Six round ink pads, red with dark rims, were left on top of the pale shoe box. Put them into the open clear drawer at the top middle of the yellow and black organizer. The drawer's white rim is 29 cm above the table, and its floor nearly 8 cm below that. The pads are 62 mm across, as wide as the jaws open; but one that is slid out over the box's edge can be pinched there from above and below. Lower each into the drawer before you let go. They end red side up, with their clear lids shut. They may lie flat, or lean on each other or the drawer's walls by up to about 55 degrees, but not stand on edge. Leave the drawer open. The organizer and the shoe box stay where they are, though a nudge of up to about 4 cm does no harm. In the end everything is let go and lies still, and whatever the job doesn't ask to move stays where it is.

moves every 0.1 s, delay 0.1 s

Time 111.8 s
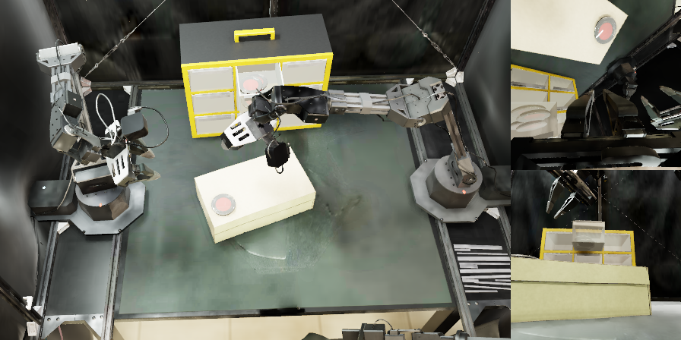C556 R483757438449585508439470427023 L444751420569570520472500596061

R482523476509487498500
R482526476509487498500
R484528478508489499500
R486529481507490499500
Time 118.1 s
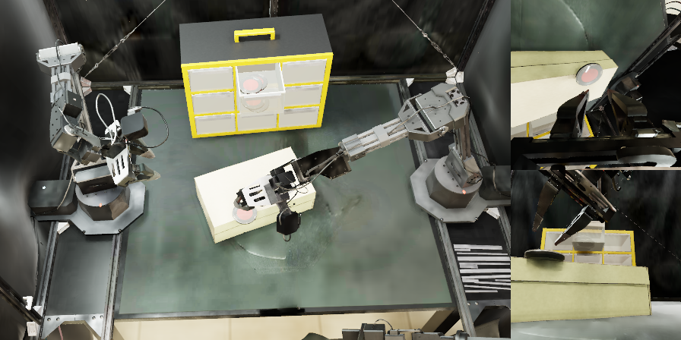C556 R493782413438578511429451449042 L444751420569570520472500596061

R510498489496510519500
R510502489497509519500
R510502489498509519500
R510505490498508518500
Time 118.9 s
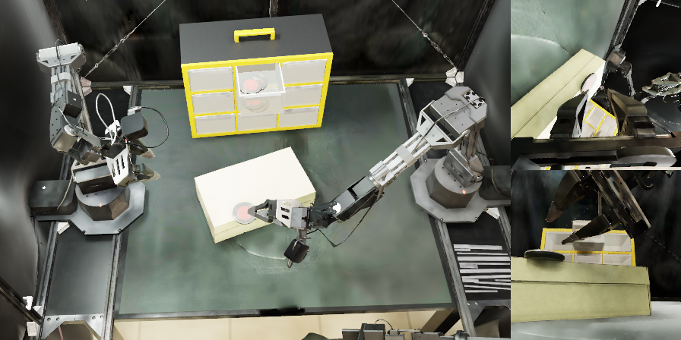C556 R499783407413543525451416477042 L444751420569570520472500596061

R507518495499511517500
R506518496498511518500
R505517497498511518500
R502516499498511518500
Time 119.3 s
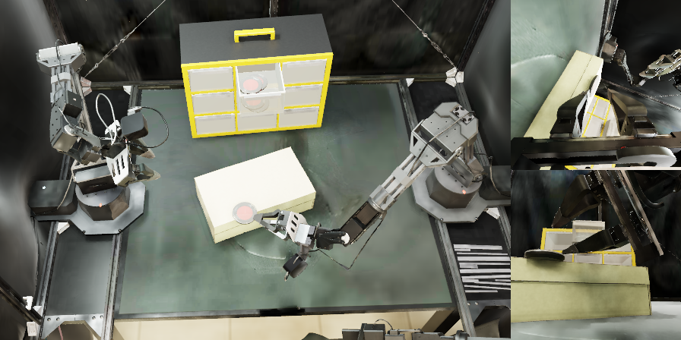C556 R501787405410527535467407487042 L444751420569570520472500596061

R498513500497512518500
R490509505497511518500
R487506507497510516500
R488503509498508512500
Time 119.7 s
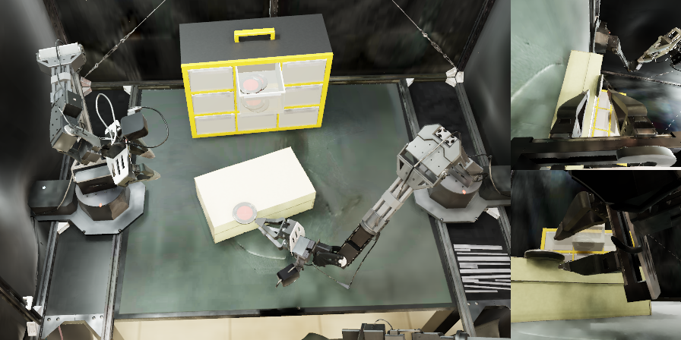C556 R500791405411510545485401494042 L444751420569570520472500596061

R489502509498506509500
R489501509499504507500
R489501510499504506500
R489501509499504505500
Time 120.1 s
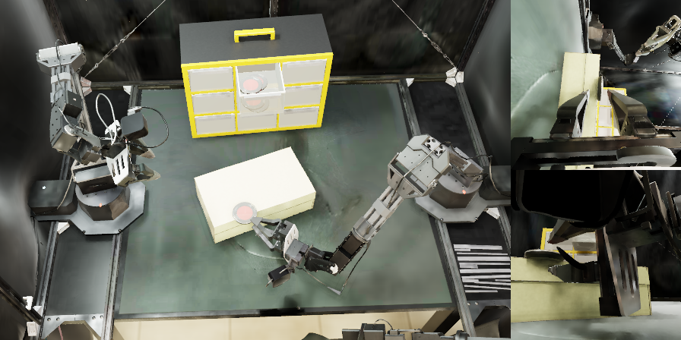C556 R497792406413503550494400497042 L444751420569570520472500596061

R490500508499503505500
R491500509499503505500
R492500508499503504500
R494501506499502503500
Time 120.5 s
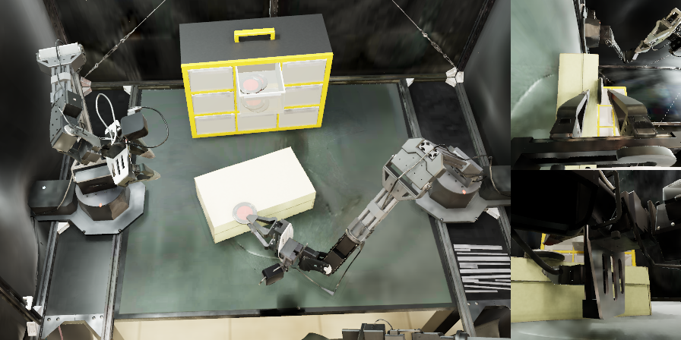C556 R495792408415500552499400498042 L444751420569570520472500596061

R496500504
R498500504
R498501503
R498500503
R497499504
R498500503
R498500503
R497499504
R498501504
R498501503
R497499504
R498500503
R498500503
R499497504500501502460
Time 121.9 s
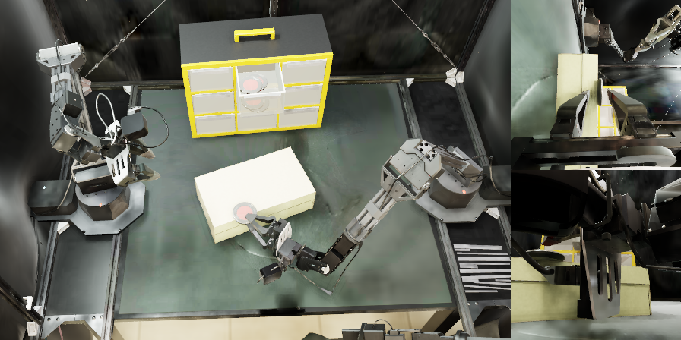C556 R494792409415500553500400498042 L444751420569570520472500596061

R500493505500502502460
R500494505500502502473
R500497504500501501490
R499497504500501501490
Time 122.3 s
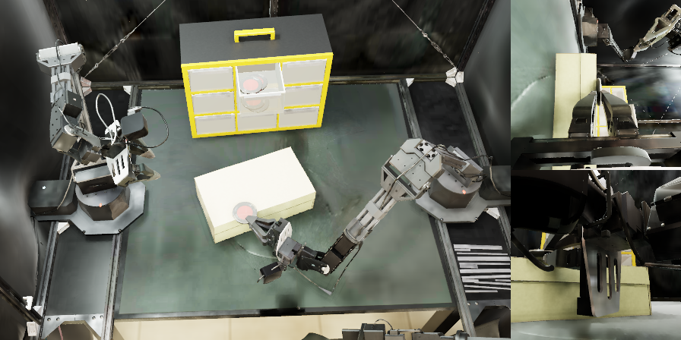C556 R494791409415499553500400498011 L444751420569570520472500596061

R500497504499501501490
R501485503
R502474500500501500490
R504454504499499497490
R505441509499497495490
R506437519497494492490
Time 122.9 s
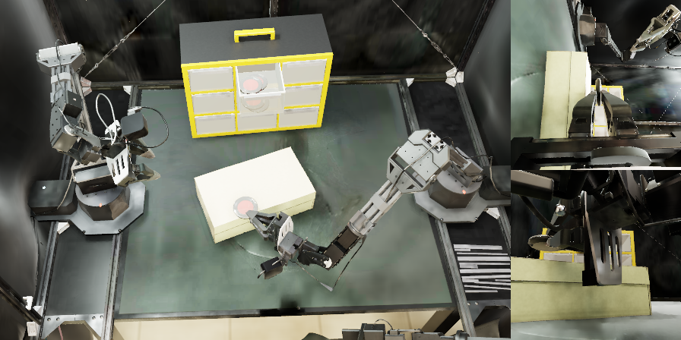C556 R495780409414503552495400498011 L444751420569570520472500596061

R505439529497493489490
R504446540497493486490
R504449545496492485490
R505453546496491484490
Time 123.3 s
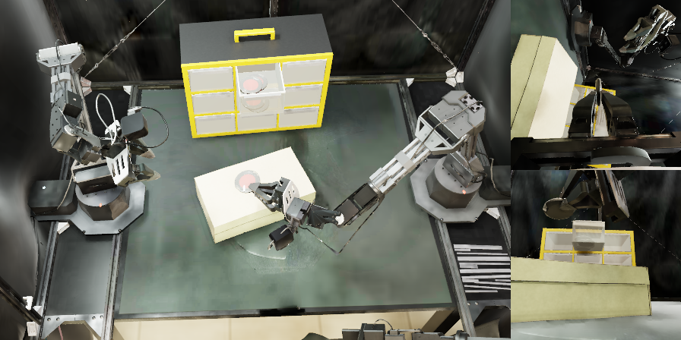C556 R496762417412517544480402498011 L444751420569570520472500596061

R505456547495490484490
R504459548495489485490
R503460548493488486490
R502460545492489489490
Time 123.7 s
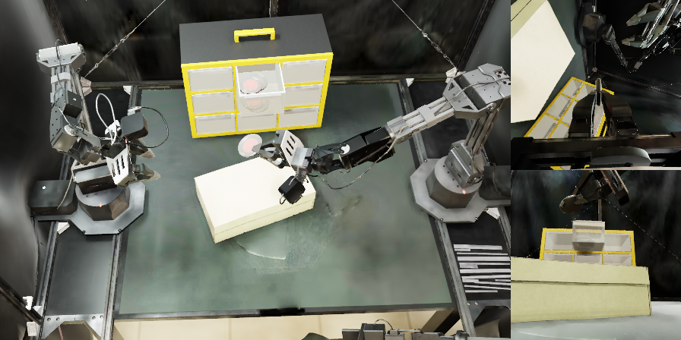C556 R499749434413539531457410494011 L444751420569570520472500596061

R500470530492492494490
R500474529491493495490
R498481517494494496490
R499479525493493496490
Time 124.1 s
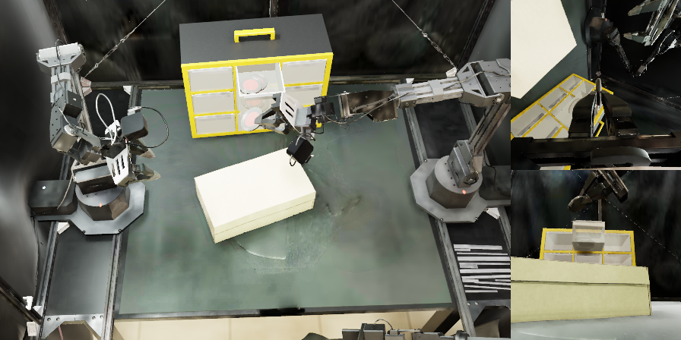C556 R500740445416551518447416491011 L444751420569570520472500596061

R500479531493491494490
R500479532493492495490
R500482535492491494490
R500488535492488492490
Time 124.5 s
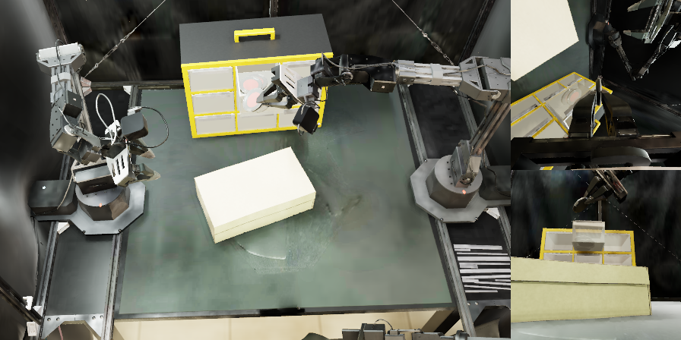C556 R502733455419559506441420487011 L444751420569570520472500596061

R498491528493490494490
R498496529493492494490
R498499524495491494490
R499501525495491494490
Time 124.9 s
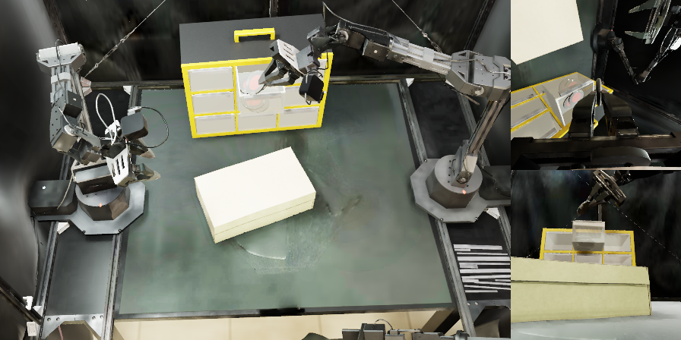C556 R503730465425565492437425483011 L444751420569570520472500596061

R498501522496494495490
R497502519496495496490
R497502514497495497490
R497503513497496497490
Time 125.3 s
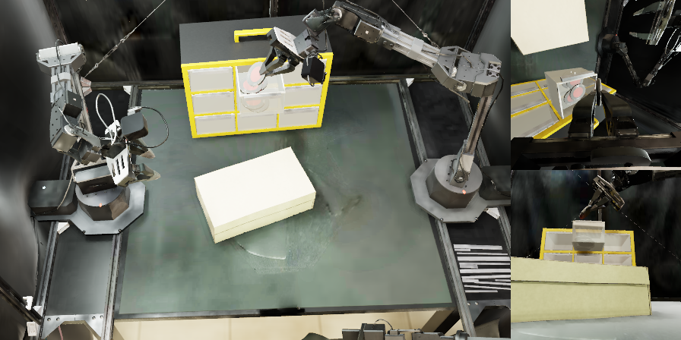C556 R504729472431570482433428479011 L444751420569570520472500596061

R497503512497497497490
R497502512497497498490
R497503511498497498490
R498503511498497498490
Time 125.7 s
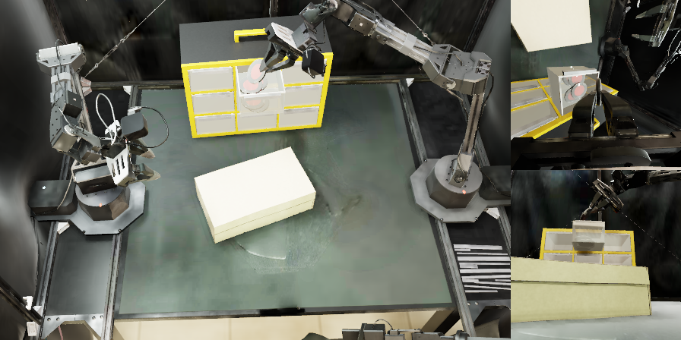C556 R504730475433572479432430478011 L444751420569570520472500596061

R498502509
R497502507
R496503504
R496502504
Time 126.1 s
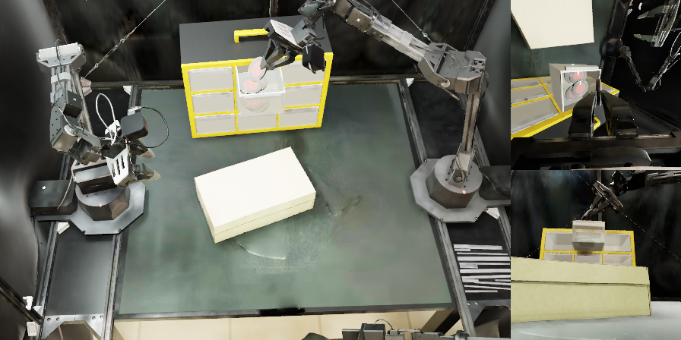C556 R504730477435573477431431477011 L444751420569570520472500596061

R496502504
R496502504
R497501503
R497501502
R497502503
R497502503
R497501503
R497502504
R497503504
R497502504
R497502503
R495507504499500498490
R494512505500500496490
R492518505501501494490
R491521505501501492490
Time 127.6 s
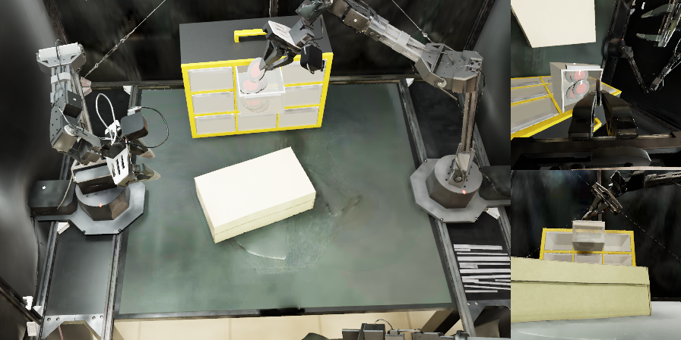C556 R504732478437575478429433476011 L444751420569570520472500596061

R491523500501500493490
R492522499500500494490
R494517497500500496490
R495516497500500497490
